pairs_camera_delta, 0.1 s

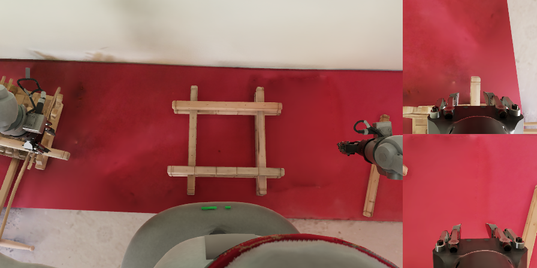R 468 33 1174, -4 -6 100, 100 -9 3, 45. L -438 26 1058, 2 27 96, -18 95 -26, 46. Camera 1247, 0 -27 -96

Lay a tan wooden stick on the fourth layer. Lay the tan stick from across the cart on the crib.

R: position x=+21 y=+6 z=+0 rotation rx=+0.5 ry=+1.5 rz=+5.2 grip=+1 | L: position x=-33 y=-5 z=-1 rotation rx=+0.1 ry=-1.3 rz=+0.8 grip=-1
